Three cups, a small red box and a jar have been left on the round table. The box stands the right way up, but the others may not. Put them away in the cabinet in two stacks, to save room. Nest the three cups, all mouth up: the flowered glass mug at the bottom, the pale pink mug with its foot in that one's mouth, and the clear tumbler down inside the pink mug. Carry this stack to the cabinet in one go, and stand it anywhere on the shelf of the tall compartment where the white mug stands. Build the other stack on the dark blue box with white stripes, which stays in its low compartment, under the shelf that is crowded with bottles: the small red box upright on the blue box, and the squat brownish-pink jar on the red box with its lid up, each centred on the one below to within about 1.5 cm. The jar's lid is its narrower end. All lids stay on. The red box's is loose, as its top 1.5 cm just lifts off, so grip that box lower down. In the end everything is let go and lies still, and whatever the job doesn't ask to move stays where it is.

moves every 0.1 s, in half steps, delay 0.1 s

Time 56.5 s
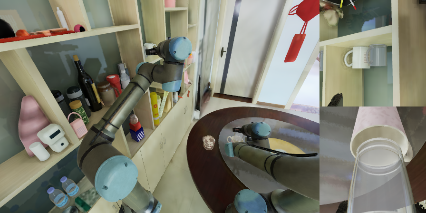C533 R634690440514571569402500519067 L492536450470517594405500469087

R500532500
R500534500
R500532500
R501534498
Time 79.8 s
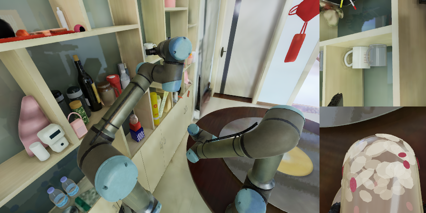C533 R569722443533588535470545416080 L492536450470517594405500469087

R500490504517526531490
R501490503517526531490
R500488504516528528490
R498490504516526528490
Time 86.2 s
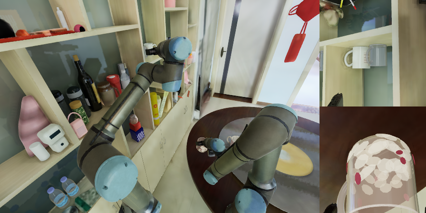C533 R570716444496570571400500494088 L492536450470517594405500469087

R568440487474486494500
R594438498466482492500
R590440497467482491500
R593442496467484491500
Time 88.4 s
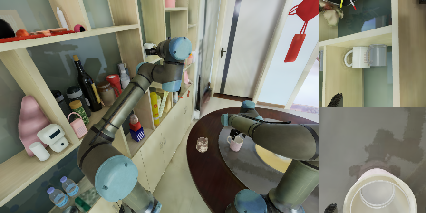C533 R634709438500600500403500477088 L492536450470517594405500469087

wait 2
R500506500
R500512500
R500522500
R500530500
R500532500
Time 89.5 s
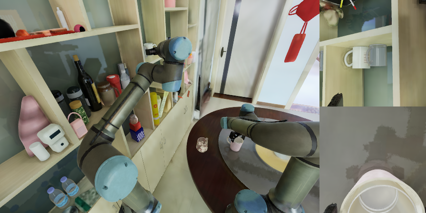C533 R634716438500600500403500477088 L492536450470517594405500469087

R500514500
R500514500
R500508500
R498506499
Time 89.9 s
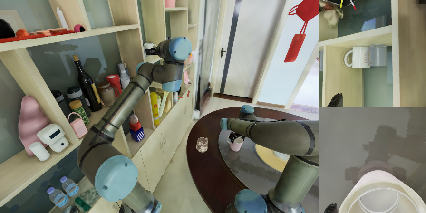C533 R634718438500600500403500477088 L492536450470517594405500469087

R498502499498500499460
R498500499498500499460
R500500500498500499460
R500500500500500500460
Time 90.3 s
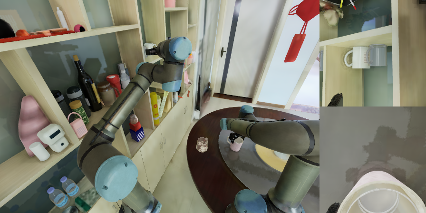C533 R634718438500600500403500477083 L492536450470517594405500469087

R499492502500500500460
R499484502500500500460
R499466502
R501452503
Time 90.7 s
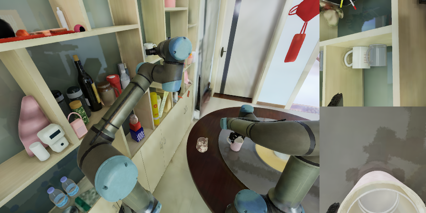C533 R634716438500600499403500477083 L492536450470517594405500469087

R478446506502510501490
R454446507500518500490
R424438511500532500490
R412426513500536500490
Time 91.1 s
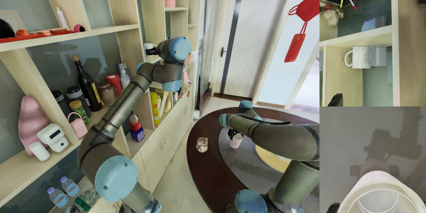C533 R627706438500600499401500487083 L492536450470517594405500469087

R404420516502542501490
R403420514500540500490
R403420514500542500490
R403420514501540498490
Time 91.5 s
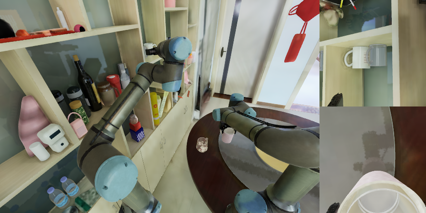C533 R612693441500600499401500511083 L492536450470517594405500469087

R403420514503540499490
R403422514500540500490
R403422514500542500490
R403422514500542500490
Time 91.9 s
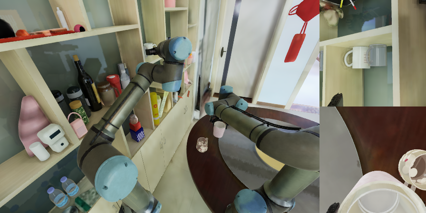C533 R592677443500600499408500540083 L492536450470517594405500469087

R422436511500534500490
R440450509500526500490
R470476505500512500490
R484490502
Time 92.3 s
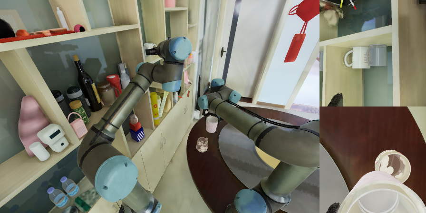C533 R581668445500600500416500555083 L492536450470517594405500469087

hold
hold
hold
R494514504500504500490
R483548510500516500490
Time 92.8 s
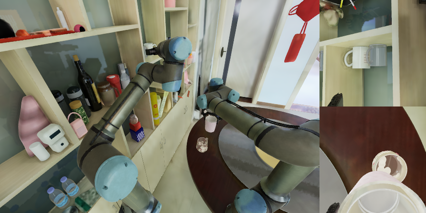C533 R579668445500600500417500556083 L492536450470517594405500469087

R469592513500530500490
R459624511500542500490
R457632504500544500490
R464618498500540500490
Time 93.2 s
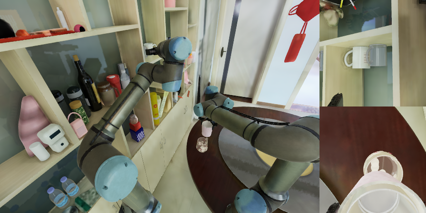C533 R573687447500600500432500573083 L492536450470517594405500469087

R476580494498526499490
R488538497498512499490
R496510500
hold
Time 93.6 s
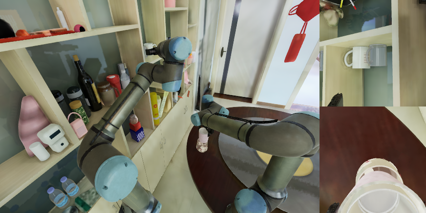C533 R570697446500600500441500581083 L492536450470517594405500469087

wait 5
R498502499
R498504499
R497504501
R499504502
R499504502
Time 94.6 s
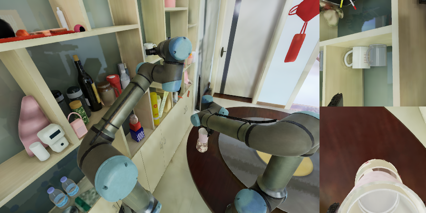C533 R570698446500600499441501581083 L492536450470517594405500469087

R497504501
R497506501
R497506501
R499504502
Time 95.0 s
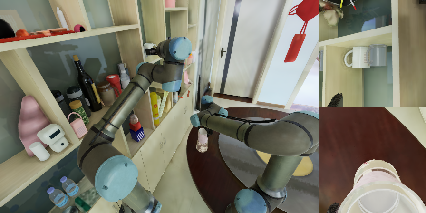C533 R569699447500600500441501581083 L492536450470517594405500469087

R499504502
R500506500
R500506500
R500506500
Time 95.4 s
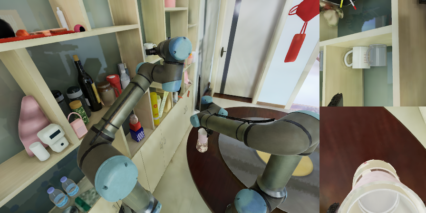C533 R569700447500600500441501581083 L492536450470517594405500469087

R500504500
R500506500
R500506500
R500506500
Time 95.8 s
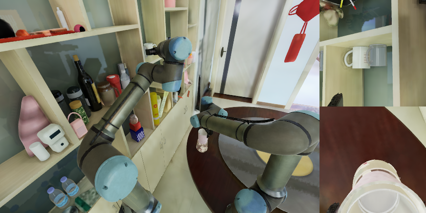C533 R569701447500600500441501581083 L492536450470517594405500469087

R500506500
R500506500
R500506500
R501506498
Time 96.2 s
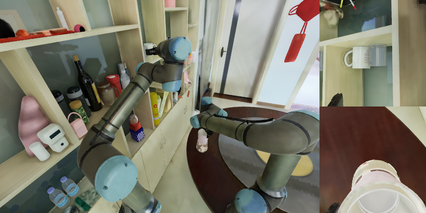C533 R569702447500600500441501581083 L492536450470517594405500469087

R500506500
R500506500
R500504500
R500504500
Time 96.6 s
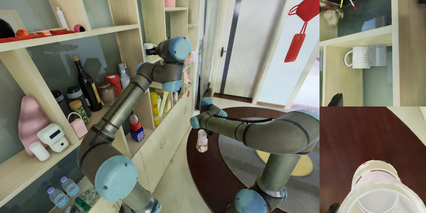C533 R569703447500600500441501581083 L492536450470517594405500469087

R500506500
R500506500
R501506498
R500506500
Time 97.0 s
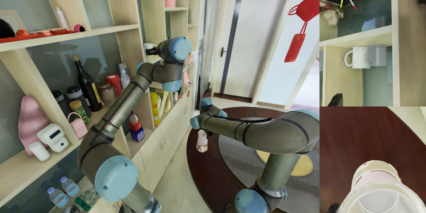C533 R569704447500600500441501581083 L492536450470517594405500469087

R500506500
R500506500
R500506500
R500506500
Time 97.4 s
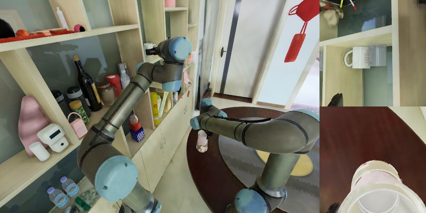C533 R569705447500600500441501581083 L492536450470517594405500469087

R500504500
R501506498
R501506498
R500500500
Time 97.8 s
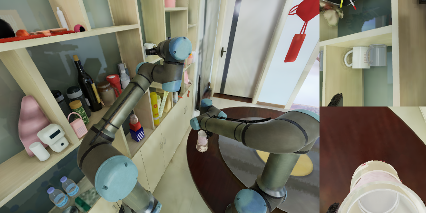C533 R569705447500600500441500581083 L492536450470517594405500469087

R500500500
hold
hold
R500500500502500501514
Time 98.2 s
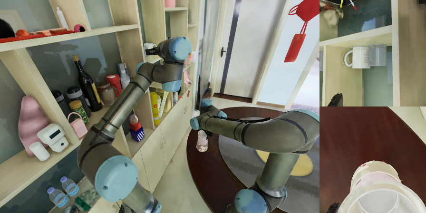C533 R569705447500600500441500581083 L492536450470517594405500469087

R500498500502500501505
R500498500500500500505
hold
R500482500
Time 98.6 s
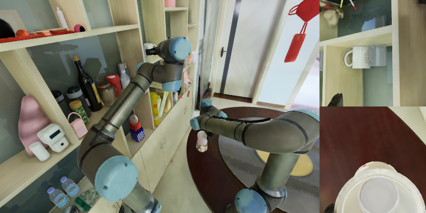C533 R569705447500600500441500581088 L492536450470517594405500469087

R500466500
R500432500
R500412500
R500398500
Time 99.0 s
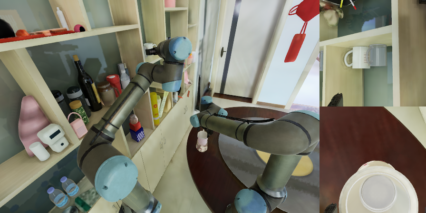C533 R569698447500600499441501581088 L492536450470517594405500469087

R499400502
R500436500
R500472500
hold
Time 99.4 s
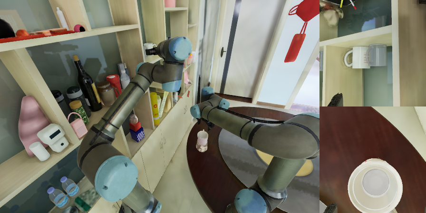C533 R569683447500600500441500581088 L492536450470517594405500469087

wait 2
R526484506500506500500
R589448520500520500500
R669400527500538500500
R717374515500550500500
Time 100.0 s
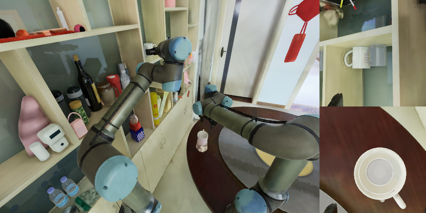C533 R583674450500600500450500587088 L492536450470517594405500469087

R713378494500548500500
R652414484500534500500
R574458490500516500500
R519490497
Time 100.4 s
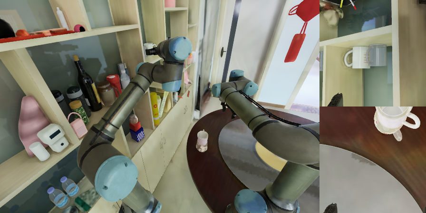C533 R613657449500600500472500596088 L492536450470517594405500469087

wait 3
L505506504
L518518519498504499500
L538540540496508500500
L558564563493512501500
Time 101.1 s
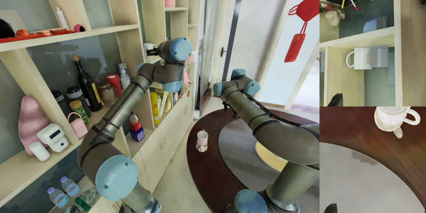C533 R613657449500600500472500596088 L495539453472518594404500471087

L573588580492516503500
L586612595492520503500
L595634605492522503500
L602654614490526502500
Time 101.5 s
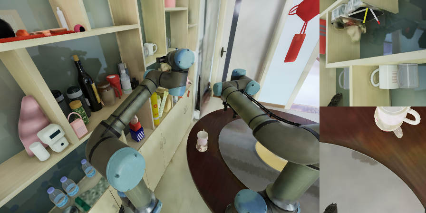C533 R613657449500600500472500596088 L508554467481522596402497481087

L603672617490528504500
L602690614488532504500
L599708606490534504500
L590720596490536502500
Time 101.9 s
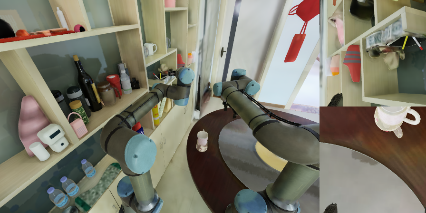C533 R613657449500600500472500596088 L529591490501529596400495503087

L581730582490536502500
L571734564490538502500
L560736543491540501500
L548732520494542500500
